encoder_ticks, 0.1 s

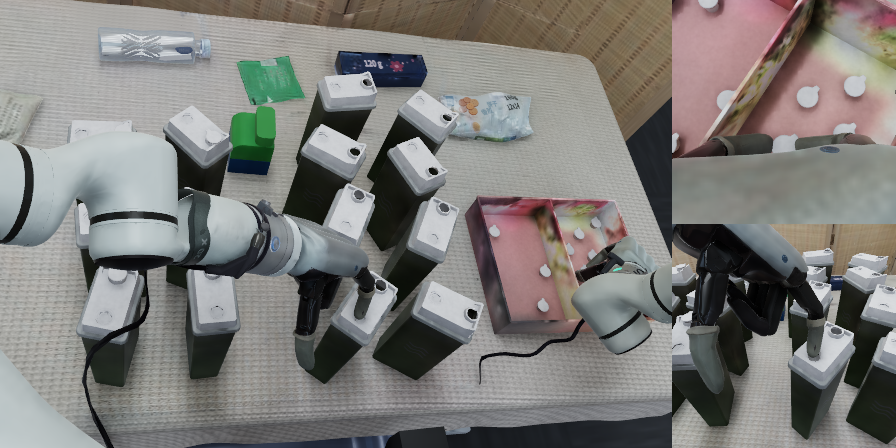R joints 53 -84 -16 -80 21 64 1, 375 -496 26, 42 26 -87, 51 -86 -1, 16, tips -12 99 115, -29 114 142, -31 81 89, -41 86 70, -56 84 59. L joints -63 -55 -34 -122 110 -10 -53, 219 9 221, -66 -22 -72, 61 -72 -34, 94, tips -11 71 140, -2 152 148, 13 80 96, 28 85 79, 41 88 64. Camera -5 199 853, 47 -28 -83, -14 -96 25
2656,1097,1869,1139,2288,2774,2057,16,-12,99,115,-29,114,142,-31,81,89,-41,86,70,-56,84,59,1329,1424,1660,658,3302,1930,1441,94,-11,71,140,-2,152,148,13,80,96,28,85,79,41,88,64

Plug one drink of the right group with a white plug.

2687,1176,1871,1043,2296,2793,2057,2,-12,99,115,-29,114,143,-31,81,89,-41,86,70,-56,84,59,1332,1422,1664,659,3305,1930,1445,94,-11,71,140,-2,152,148,13,80,96,28,85,79,41,88,63
